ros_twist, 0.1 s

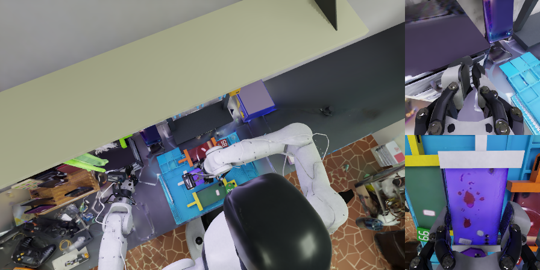R 303 40 71, 0 30 -95, 100 0 0, 83. L 459 328 136, 84 -42 -34, -44 -90 0, 0. Camera 190 89 1228, 24 -11 -96, -41 -91 0

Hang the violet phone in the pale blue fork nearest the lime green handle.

right_twist: {linear: {x: 0.000, y: 0.000, z: 0.000}, angular: {x: 0.02, y: -0.02, z: -0.01}}
right_gripper: {position: 0.062}
left_twist: {linear: {x: 0.000, y: 0.000, z: 0.000}, angular: {x: 0.00, y: 0.00, z: 0.00}}
left_gripper: {position: 0.000}
